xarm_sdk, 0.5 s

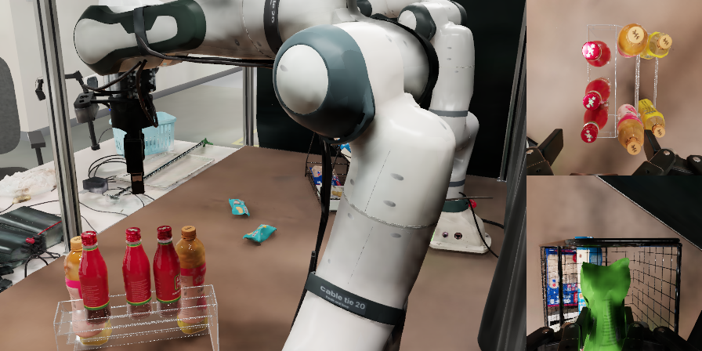R 430 -882 396, -24 -13 -96, -84 -46 27, 40. L 461 343 414, 0 0 -100, 60 -80 0, 87. Camera -147 1107 777, 39 -85 -34, -91 -42 0
right.set_servo_cartesian([429.7, -881.6, 396.5, 164.2, 0.1, -61.3])
right.set_gripper_position(387)
left.set_servo_cartesian([461.5, 343.2, 414.1, -179.8, 0.2, 37.0])
left.set_gripper_position(848)

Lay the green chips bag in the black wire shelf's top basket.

right.set_servo_cartesian([427.2, -886.0, 392.8, 164.1, 0.1, -61.5])
right.set_gripper_position(196)
left.set_servo_cartesian([461.5, 343.1, 414.2, -179.8, 0.2, 37.0])
left.set_gripper_position(847)
